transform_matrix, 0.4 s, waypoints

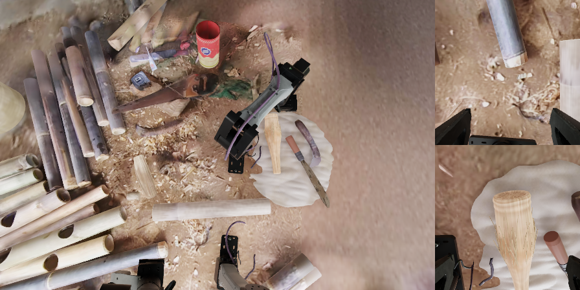R -127 -391 184, -11 -6 -99, -99 -2 11, 88. L 241 228 261, 25 2 -97, 8 -100 0, 62. Camera 68 -5 940, 3 -26 -96, -99 -11 0
right matrix: 0.029 -0.994 -0.108 -0.127 -0.998 -0.022 -0.060 -0.391 0.057 0.110 -0.992 0.184; gripper: 0.088
left matrix: 0.964 0.082 0.253 0.241 0.079 -0.997 0.023 0.228 0.254 -0.002 -0.967 0.261; gripper: 0.062

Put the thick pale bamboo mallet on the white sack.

done
